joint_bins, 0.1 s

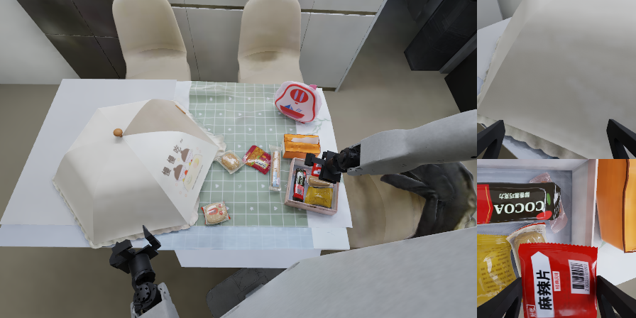R joints -28 -76 90 99 -51 -27 -12, 312 -452 107, 27 -5 -96, 66 -72 22, 62. L joints -27 5 1 -97 6 0 -1, 449 260 170, 94 2 -34, 2 -100 0, 89. Torso joints -42. Base. Head -32 64. Camera 181 20 964, 37 -23 -90, -53 -85 0

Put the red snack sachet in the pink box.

130 128 130 127 128 129 129 61 128 128 128 128 128 128 128 252 128 128 128 128 128 128
